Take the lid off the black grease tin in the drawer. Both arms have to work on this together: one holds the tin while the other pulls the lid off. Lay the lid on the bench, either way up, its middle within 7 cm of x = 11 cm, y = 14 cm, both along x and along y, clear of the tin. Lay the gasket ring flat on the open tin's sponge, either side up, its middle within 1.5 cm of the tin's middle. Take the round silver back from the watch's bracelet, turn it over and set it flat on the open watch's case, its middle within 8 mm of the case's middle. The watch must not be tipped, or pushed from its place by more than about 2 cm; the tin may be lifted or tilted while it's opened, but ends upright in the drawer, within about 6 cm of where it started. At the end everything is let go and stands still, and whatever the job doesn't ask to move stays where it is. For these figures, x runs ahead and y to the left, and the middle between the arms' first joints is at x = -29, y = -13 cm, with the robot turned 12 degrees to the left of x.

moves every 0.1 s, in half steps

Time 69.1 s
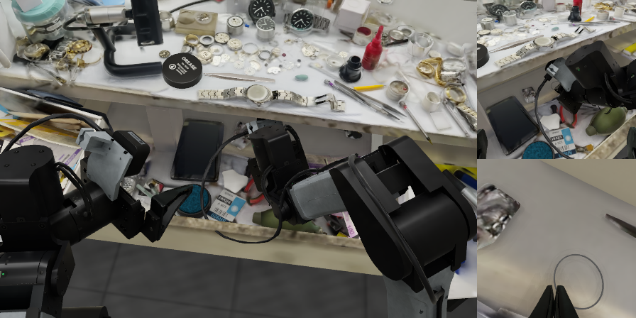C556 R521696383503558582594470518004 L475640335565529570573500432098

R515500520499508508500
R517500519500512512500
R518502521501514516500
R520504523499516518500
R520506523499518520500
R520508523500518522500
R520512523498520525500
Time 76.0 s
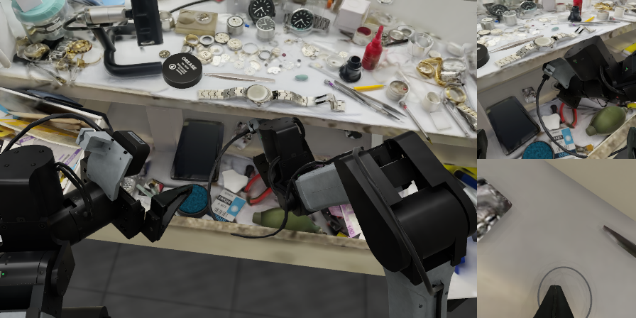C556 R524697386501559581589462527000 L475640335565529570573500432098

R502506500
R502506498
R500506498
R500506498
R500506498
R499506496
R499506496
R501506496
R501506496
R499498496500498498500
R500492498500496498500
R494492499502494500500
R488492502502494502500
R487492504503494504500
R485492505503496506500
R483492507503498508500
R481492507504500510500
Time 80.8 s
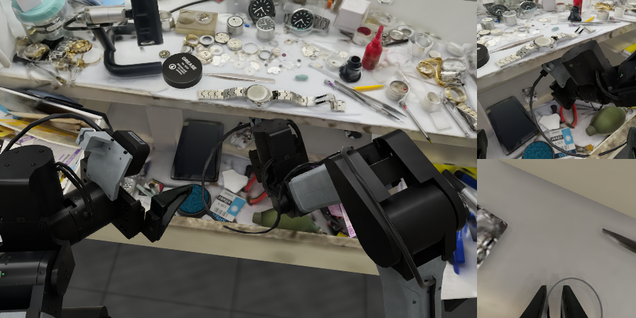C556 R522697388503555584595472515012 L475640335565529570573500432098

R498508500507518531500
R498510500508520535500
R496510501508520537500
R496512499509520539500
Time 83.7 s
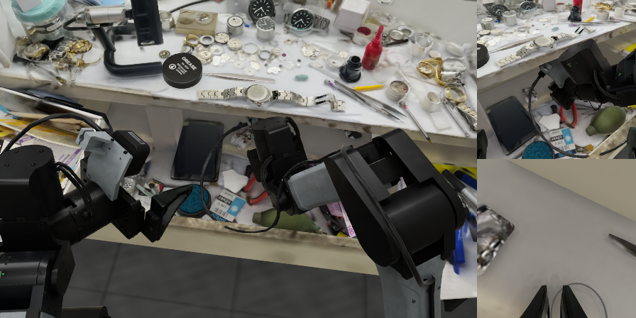C556 R521697389502556583594470518011 L475640335565529570573500432098

R497498492495488495500
R499498492495492497500
R501498492495494497500
R501498492495494497500
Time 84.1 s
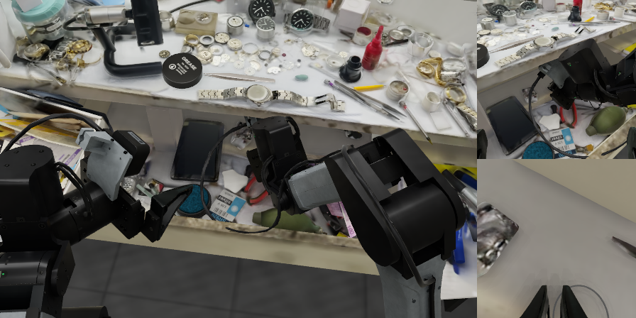C556 R520697389500556583593469521011 L475640335565529570573500432098

R503498491495494497500
R503498491495494497500
R503498491495496497500
R503498493
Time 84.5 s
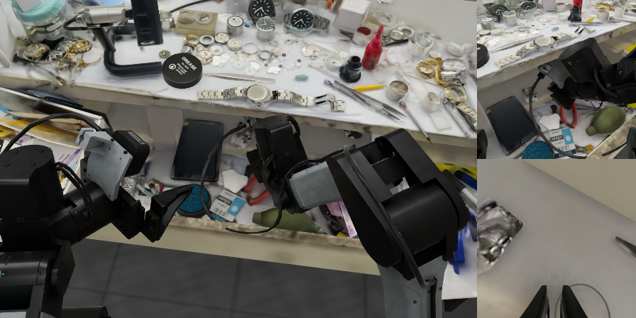C556 R520697388498557582592469524011 L475640335565529570573500432098

R503498495
R504496497
R504496499
hold
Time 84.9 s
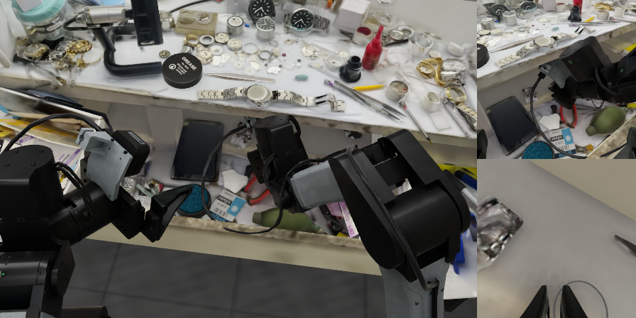C556 R520696388498558581592468525011 L475640335565529570573500432098

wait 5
R500500502501504506500
R500502502501506508500
R500504502502508512500
R500504502502510514500
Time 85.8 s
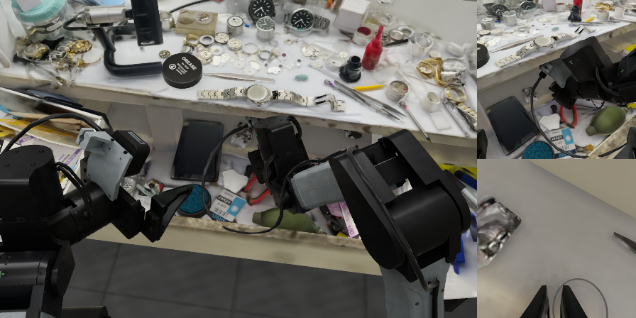C556 R521697387498558581593470523011 L475640335565529570573500432098

R500504502503512516500
R500504502505512515500
R501504504505514515500
R501504504507516517500
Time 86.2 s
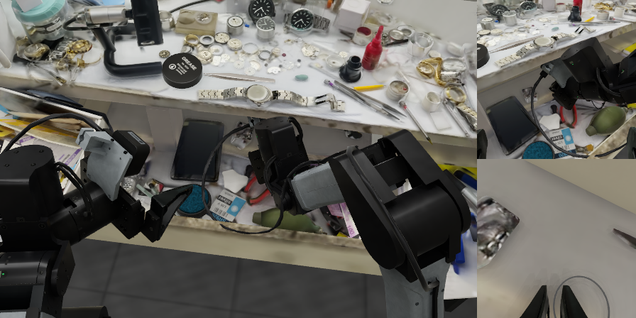C556 R521697387498558581594472522011 L475640335565529570573500432098

R501504504507518519500
R501504504508520523500
R501504504508518521500
R499504504508518521500
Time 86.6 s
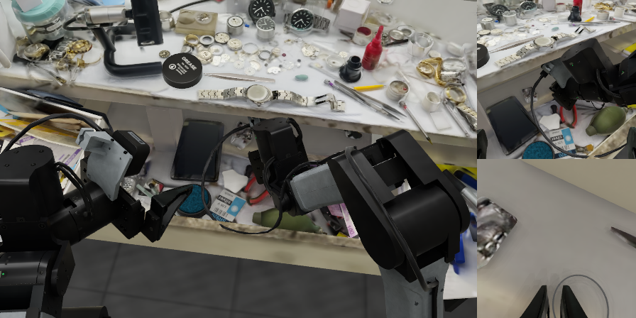C556 R521697387500557582594473519011 L475640335565529570573500432098

R499504504508516521500
R499504504508516521500
R499504504508514521500
R499504504508514521500
R499506504508514521500
R499506504506514521500
R499506504506514521500
R499506504506514521500
R499506504506514521500
R499506504506514521500
R499506504506514521500
R499504504505510515496
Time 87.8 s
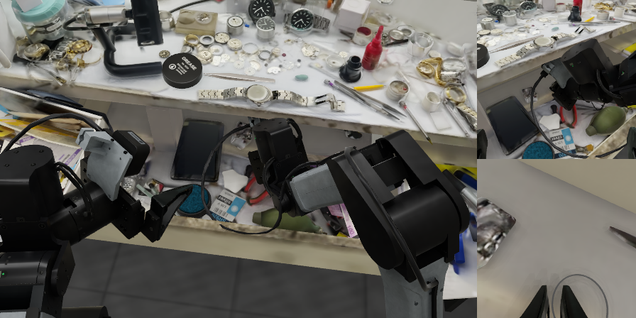C556 R521697387500557582595473518010 L475640335565529570573500432098

R499502504504506512500
R499502506505504505500
R501500506504502499500
R501500506
R501500506
R501500506
R501500506
R501500506504504501500
R501500506505504505500
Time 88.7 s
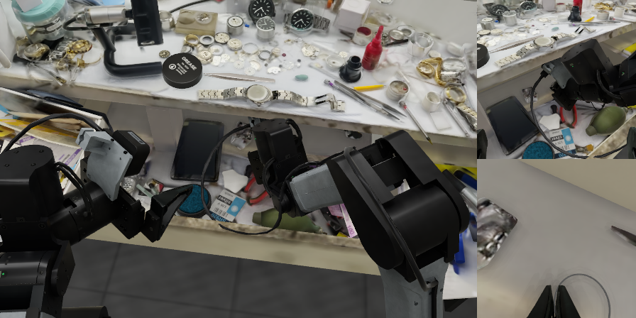C556 R521697387500557582595474518005 L475640335565529570573500432098

R501502506507506507500
R499502506508508509500
R501502506508510511500
R501504506506510513500
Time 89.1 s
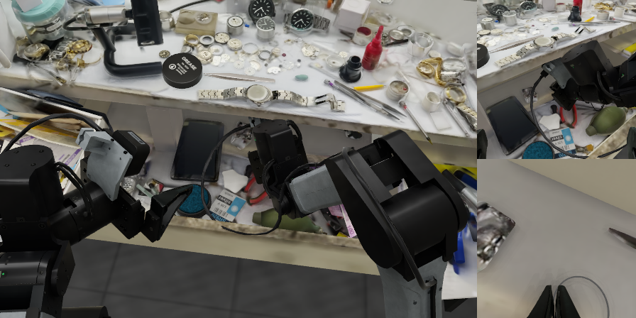C556 R521697387501555583595474517005 L475640335565529570573500432098

R499504504507512515500
R499504504507512517500
R499504504505512517500
R498506502505510515500
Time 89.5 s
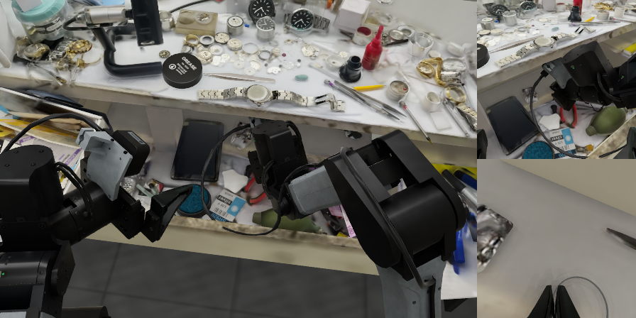C556 R521697387502554584595474515005 L475640335565529570573500432098

R499504504505508515500
R498504502505508515500
R499504504505508515500
R498504502503508516500
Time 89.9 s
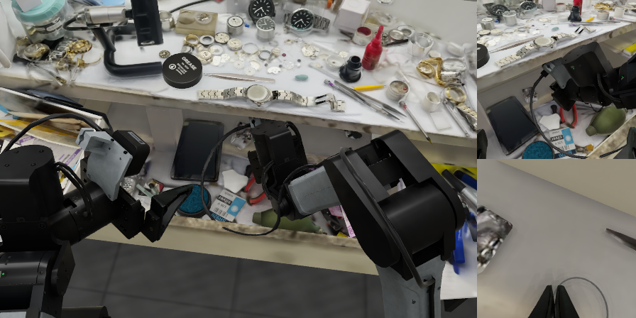C556 R521697388502554584595474514004 L475640335565529570573500432098

R498504502503508516500
R498506502502506514500
R498504502502506514500
R498506502500506514500
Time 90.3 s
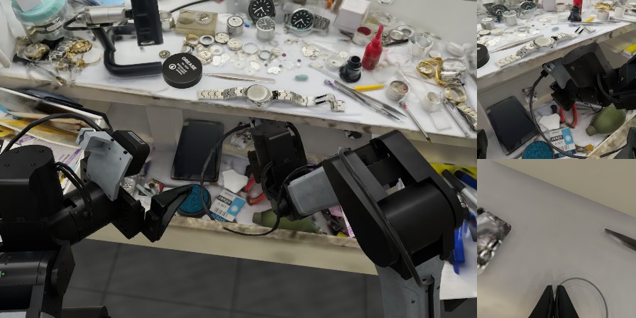C556 R521697388503553585596474513004 L475640335565529570573500432098

R498506500500506514500
R498506500500506514500
R498506500500504514500
R496504503498502511500
R496502503497500505500
R494502503494498501500
R494500503493496495500
R495500505493496495500
R497500505493496497500
R495502505494496499500
R495502505494498501500
R497502505494500503500
R495504505495500505500
R497504505495502507500
R497504505495502509500
R497506505496504511500
R497506505498506512500
R497506505498506514500
R497506505499508516500
R497506505499508518500
R497506505499510520500
R497506505499510520500
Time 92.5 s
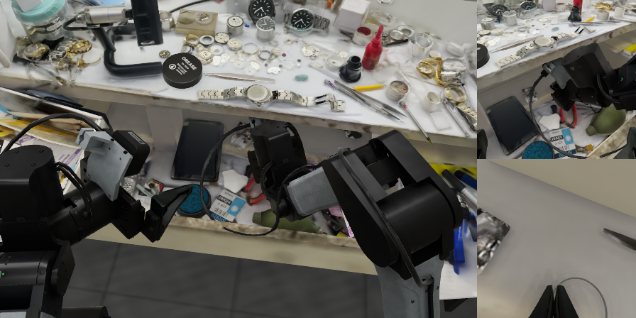C556 R521697388504553585596474512004 L475640335565529570573500432098

R497506505499508518500
R497506505499508518500
R495506505499508518500
R495506505499508520500
R495506505499508518500
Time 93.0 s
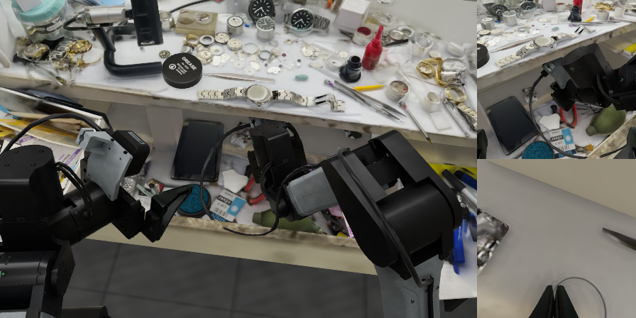C556 R522697388504553585596474512004 L475640335565529570573500432098

R495506505499508520500
R495506505499506520500
R495506505499506518500
R495506505499506518500
R495506505499506520500
R495506505499506520500
R495506505499506518500
R495506505496504513500
R495504505495500507500
R495502505492496501500
R495502505491492493500
R495500505488490488500
R495498505487488484500
R494500503487488484500
R494500503487488484500
R494498503489490486500
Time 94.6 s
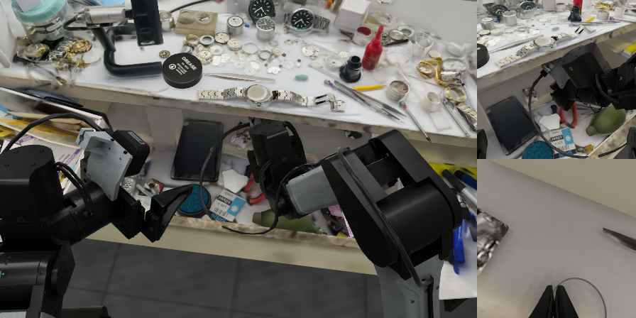C556 R521697388505554584596473512004 L475640335565529570573500432098

R494500503490492488500
R496500503490492489500
R495500505490494491500
R496500503493496493500
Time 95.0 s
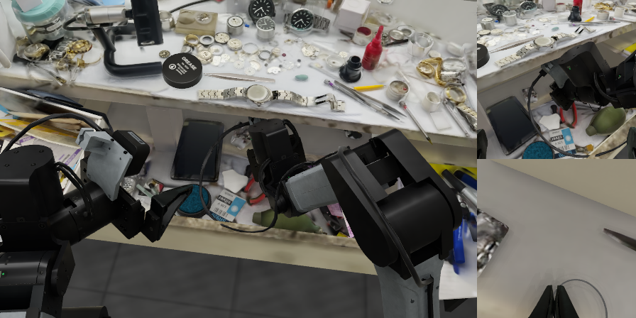C556 R521697388505554584596473512004 L475640335565529570573500432098

R496502503493498495500
R496500501493498495500
R496500501493496493500
R498500498492496491500
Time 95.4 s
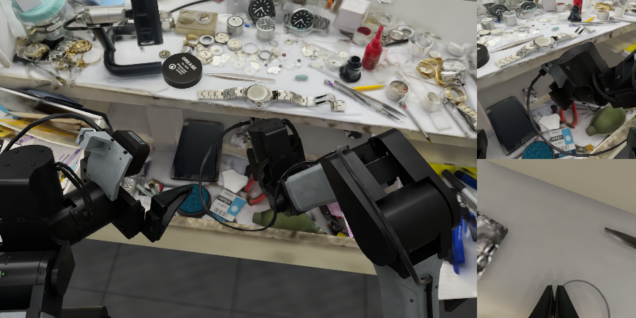C556 R521697388505555584596475511004 L475640335565529570573500432098

R498498500494494491500
R498498500494494491500
R498498498494494491500
R498498498494494491500
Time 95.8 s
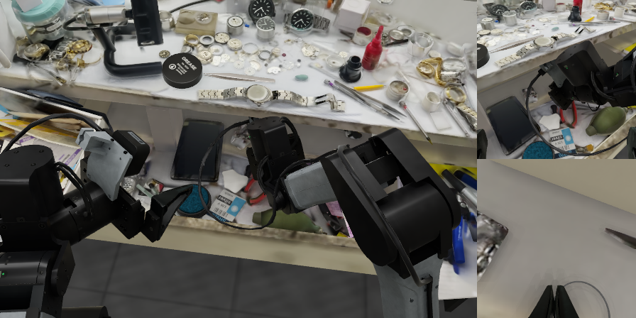C556 R521697389505556583596475511004 L475640335565529570573500432098

R498498498497496492500
hold
R499500496
R499500496
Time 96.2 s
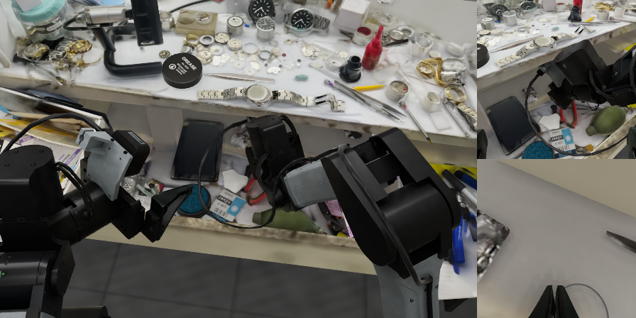C556 R521697389505556582595472513004 L475640335565529570573500432098

R501500496
R501502496500500502500
R501502496501502506500
R501502496501502508500
R501502494502504510500
R501504494501504508500
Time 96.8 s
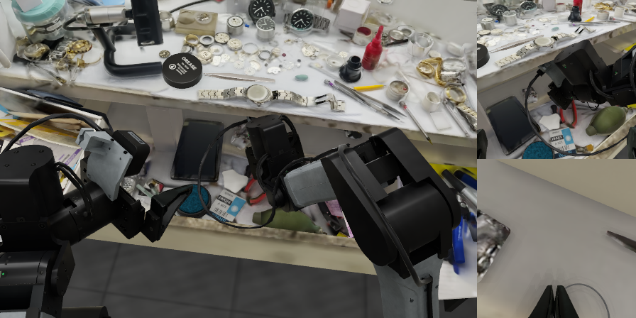C556 R521697389505556582595473513004 L475640335565529570573500432098

R501502496503502508500
R501502496503502508500
R501504494504504510500
R501502496504504510500
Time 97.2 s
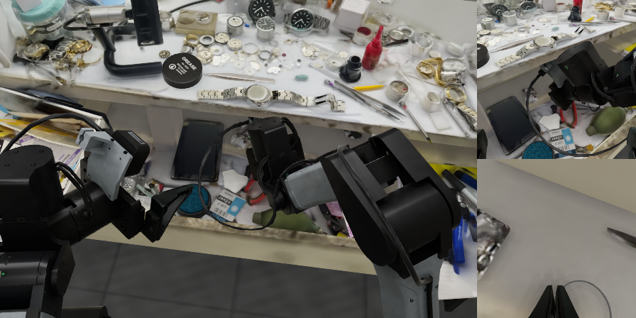C556 R521697389505556583596475512004 L475640335565529570573500432098

R502500498504504510500
R500500498503504508500
R502502498503504508500
R502502498503504508500
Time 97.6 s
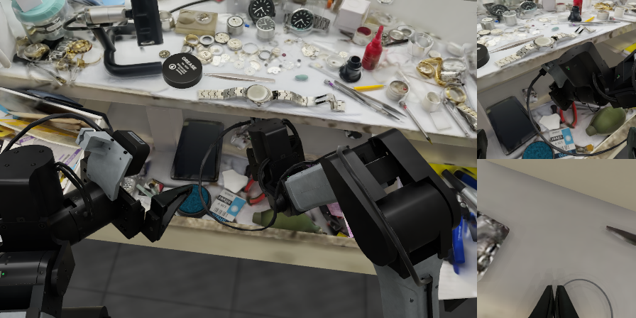C556 R521697388504555583597477510004 L475640335565529570573500432098

R502500498506504509500
R502500498506504509500
R502502500504504510500
R502502500503504508500
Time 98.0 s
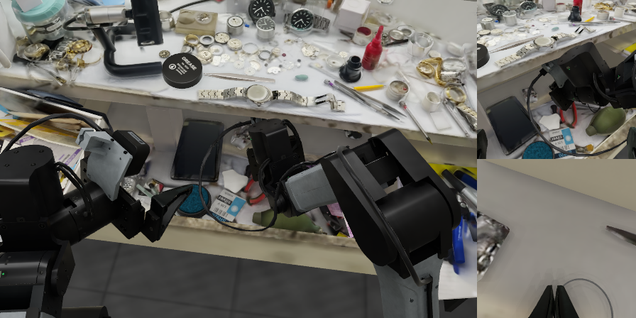C556 R521697388504555584597478510004 L475640335565529570573500432098

R500500500503504508500
R500500500505504507500
R502500500505502505500
R502500500505502505500
R502500498507502503500
R502500498507502503500
R502500500507502503500
R504500499507504505500
R504500499505504505500
R504500499505506507500
R504502499506506509500
R504502499508508511500
R504502499508508511500
R504502499508508513500
R506502499509510515500
R504502499509510517500
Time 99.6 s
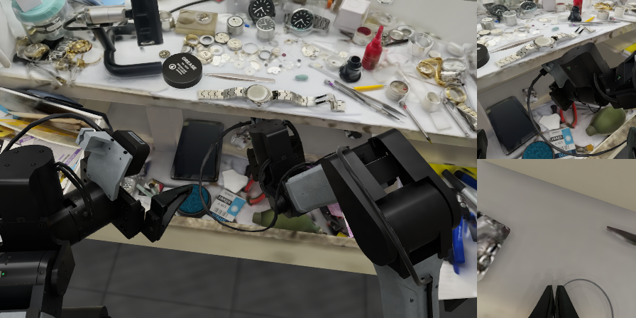C556 R521697388503554584597478510004 L475640335565529570573500432098

R504502499509512517500
R504502499509512517500
R504502499509512517500
R506502501509512517500
R506502501509512517500
R506502501509512517500
R506502499509512517500
R506502499509512517500
R506502499509512517500
R506502499509512517500
R506502499509512517500
R506502499509512517500
R506502499509512517500
R506502499509512517500
R506502501506510513500
R506502501504508512500
R504502501501506508500
R502502500501504506500
R502504500501504506500
R502502500501504506500
R502504500501504506500
R502504500501504506500
R502502500501504506496
R502504500501504506500
R504502499501506504500
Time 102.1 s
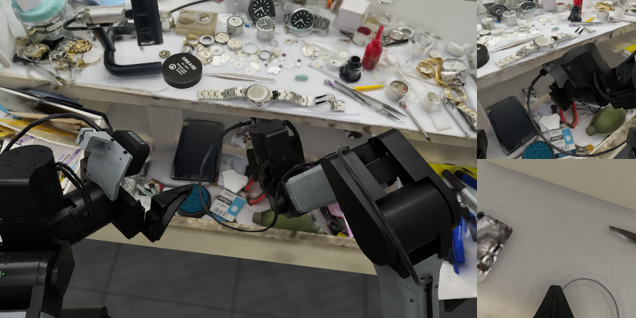C556 R520697388502555584597479511000 L475640335565529570573500432098

R504502501501506504500
R504502501501506504500
R504502501501504504500
R504502501
R504502499
R504502499
R504502499
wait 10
R506502499500504500500
R506502501
R508502501500506498500
R510502500500508498500
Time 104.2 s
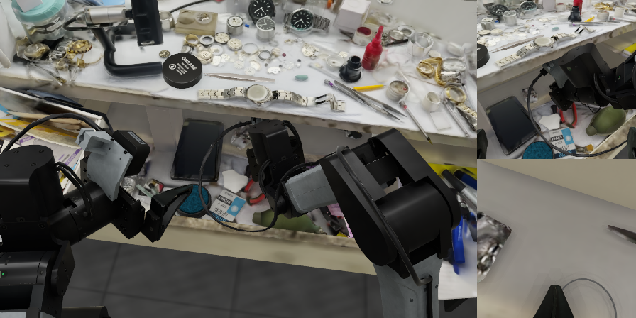C556 R521697388503554584597479510000 L475640335565529570573500432098

R510502500500508498500
R512502500500510498500
R512502500500510498500
R512502500498510498500
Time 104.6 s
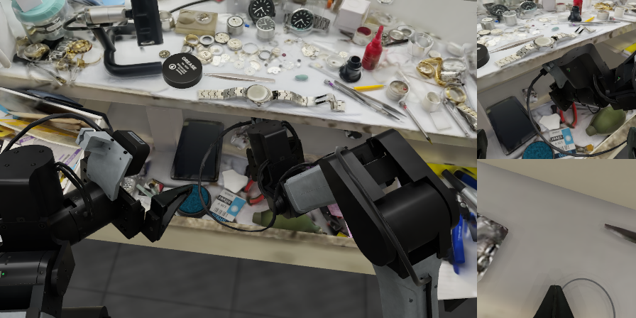C556 R521697388505554584597479508000 L475640335565529570573500432098

R510502500498508500500
R510502500498506500500
R508502501
R508502501
R508502501
R508502501
R508502501
R508502501
R508502501
R508502501
R508502501
R508502501
R510502500
R508502501500504500514
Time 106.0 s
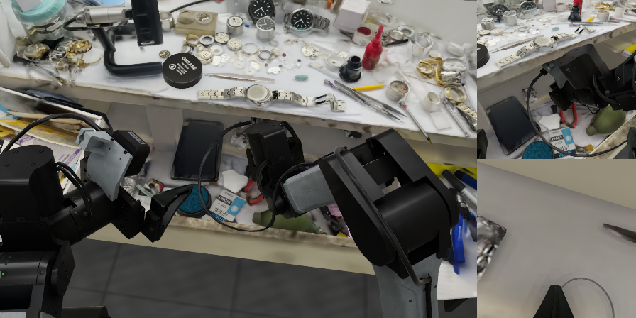C556 R521697388506554584597478507001 L475640335565529570573500432098

R508502501500504500508
R506502501500502502506
R498504500501500508500
R498502500
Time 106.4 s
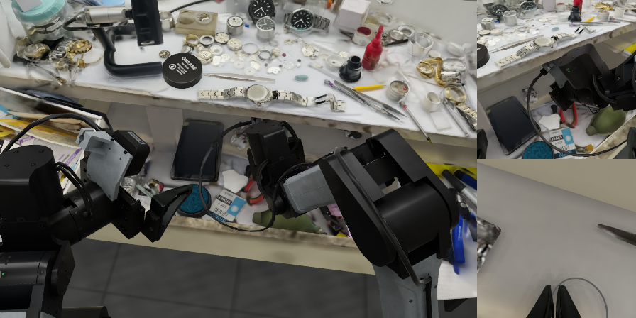C556 R522697388508554584597476506006 L475640335565529570573500432098

R498502500501498506500
R498502500503498506500
R498500500503498506500
R496500501503496506500
R496500501505496507500
R496500501505496507500
R496500501506498509500
R498500500506498511500
R498500500508498511500
R498500500508500513500
R498500498509500515500
R498500498509502515500
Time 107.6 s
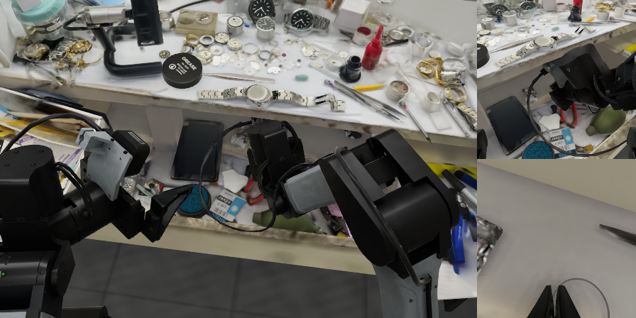C556 R522697388507554584597477507005 L475640335565529570573500432098

R498500498509502517500
R500500500509504519500
R500500500509504519500
R500500498510506521500
R500500500510506523500
R500500500510508525500
R500502500510508525500
R500502500511508527500
R500502500511510529500
R500502500511510529500
R500502500511512531500
R500502500512512533500
R500502500512514533500
R500502500512512533500
R500502500512512533500
R500502500512512533500
R500502500512512533500
R500502500512512533500
R502502500512512533500
R500502500512512533500
R500502500512512533500
R500502500511512531500
R500502500511510529500
R502502500508508525500
R500500500508506521500
R500500500507504517500
R500500500504504513500
R500500500504502510500
R500500500503500506500
R500500500501498504500
R500500500500496500500
R500498500497494496500
R500498500497492492500
R500498500496490488500
R500498500493488485500
R500498500493486483500
R500498500492484479500
R500496500492480475500
R500496498491478471500
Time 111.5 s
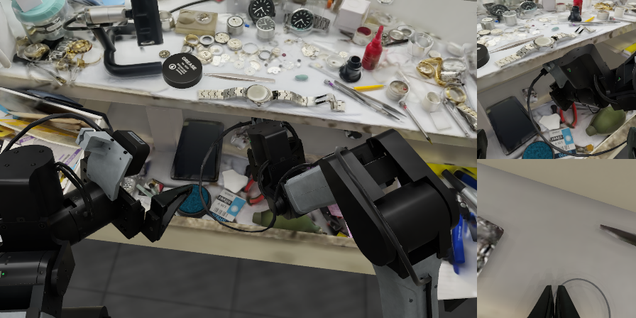C556 R522697388506553584597477507005 L475640335565529570573500432098

R502496498490474467500
R502496498492472463500
R503494495491470459500
R505494495491470457500
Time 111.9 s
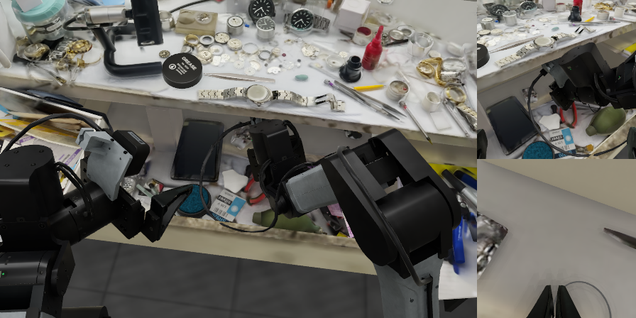C556 R521697388504554584596476511006 L475640335565529570573500432098

R507494493490468453500
R504496489488470453500
R504496487488470451500
R504496487486470452500
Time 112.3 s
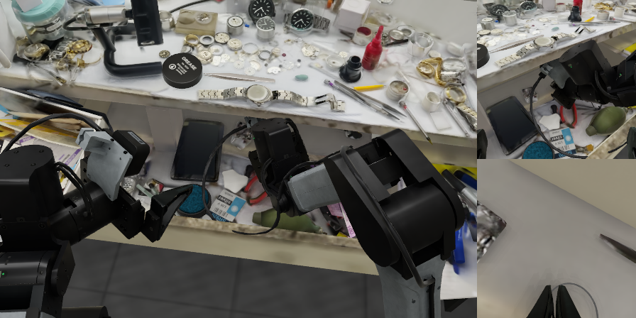C556 R522696388505554584591463519006 L475640335565529570573500432098

R506496487485468450500
R506496487485466448500
R508494487485466448507
R508494487485466448507
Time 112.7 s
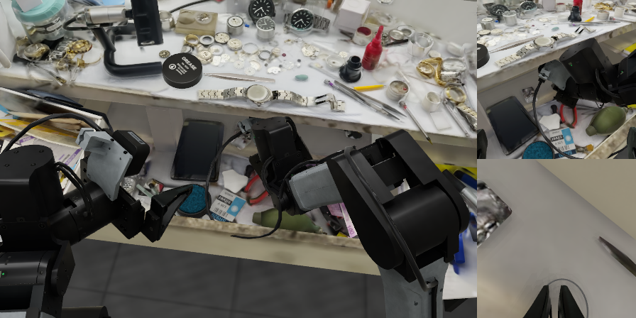C556 R523696388506556583584452527008 L475640335565529570573500432098

R510494486483464448500
R510496486483464448500
R512494486483464448509
R510492486484462450509
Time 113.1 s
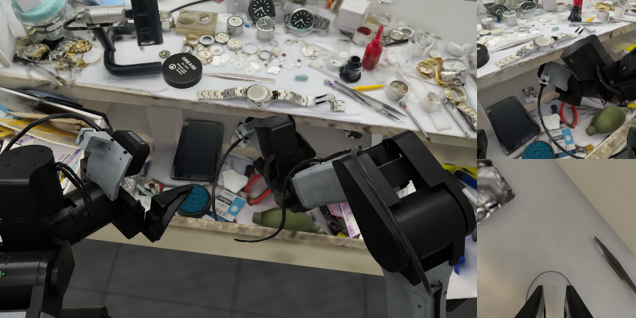C556 R525695387507558581573441536016 L475640335565529570573500432098

R510494484482462450505
R509496482482462450500
R507496483482460452500
R503496483482460454500
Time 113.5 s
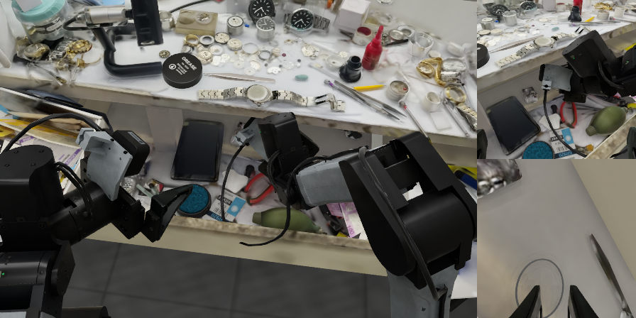C556 R527694386509561579558432545020 L475640335565529570573500432098

R503498483483462458500
R501500484483464460500
R500500486485470468500
R498500486487474474500
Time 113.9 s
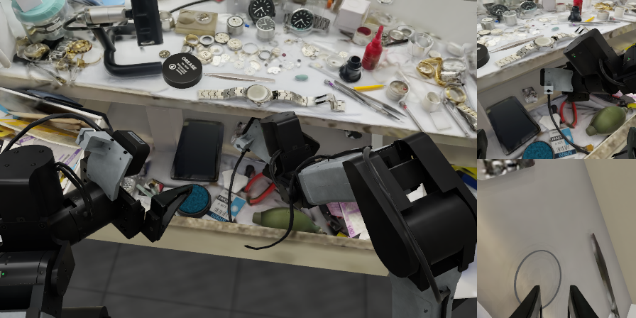C556 R528695385509562578547429552020 L475640335565529570573500432098

R496498488488478480500
R496496490491478481500
R496496490491480483500
R496494490491480483500
